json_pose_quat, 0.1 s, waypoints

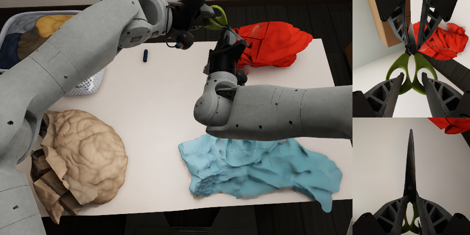R 625 -100 332, 99 -13 -6, 2 57 -82, 17. L 643 -56 369, 48 -73 -49, 3 57 -82, 32. Camera 153 0 845, 39 6 -92, 2 -100 -6
{"right": {"position": [0.625, -0.100, 0.332], "rotation": [0.583, -0.297, 0.665, -0.359], "gripper": 0.017}, "left": {"position": [0.643, -0.056, 0.369], "rotation": [0.228, -0.103, 0.856, -0.451], "gripper": 0.032}}

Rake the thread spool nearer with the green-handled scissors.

{"right": {"position": [0.624, -0.101, 0.332], "rotation": [0.585, -0.297, 0.664, -0.359], "gripper": 0.000}, "left": {"position": [0.646, -0.058, 0.366], "rotation": [0.225, -0.104, 0.857, -0.453], "gripper": 0.031}}
